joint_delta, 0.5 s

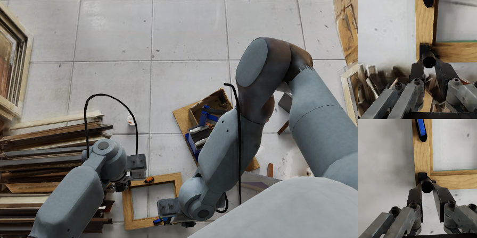R joints 4 74 -111 100 95 -23 33, 209 -46 52, 4 11 -99, 93 -37 0, 16. L joints 23 -68 49 -72 30 31 64, 391 66 46, 0 0 -100, -93 37 0, 16. Camera 105 27 1190, 32 -18 -93, -50 -87 0

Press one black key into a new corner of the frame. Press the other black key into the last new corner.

R486507496476491507491484 L520487477528522480496484
